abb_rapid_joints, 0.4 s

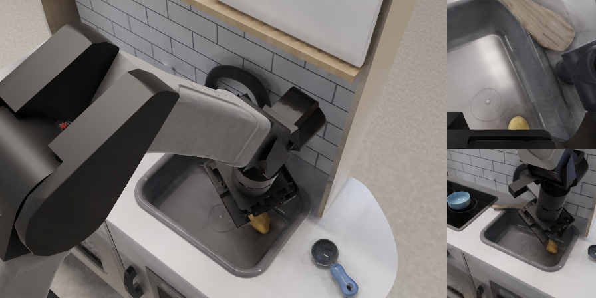R joints -7 123 75 -27 -16 -72, 422 -45 41, 28 25 -93, 90 -41 17, 50. Camera 101 -221 677, 48 37 -80, 62 -79 0
MoveAbsJ [-7.2,122.9,74.9,-26.8,-16.4,-72.3], vmax, fine, tool0;
g_MoveTo 50.0;

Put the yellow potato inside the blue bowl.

MoveAbsJ [-6.9,126.2,74.5,-23.9,-15.7,-71.4], vmax, fine, tool0;
g_MoveTo 50.3;
